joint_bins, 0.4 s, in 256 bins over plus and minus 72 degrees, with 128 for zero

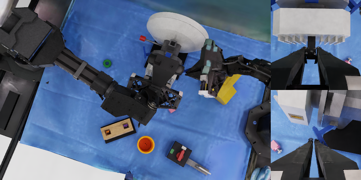R joints -21 -12 42 39 29 -57, 67 -95 166, -9 66 -74, 99 13 0, 0. L joints -14 24 -17 -145 -90 77, 2 -6 189, 58 -3 -81, -7 -100 -1, 12. Camera -185 8 911, 19 6 -98, 31 -95 0

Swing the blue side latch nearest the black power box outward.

129 104 140 132 128 159 0 128 128 128 128 128 128 0
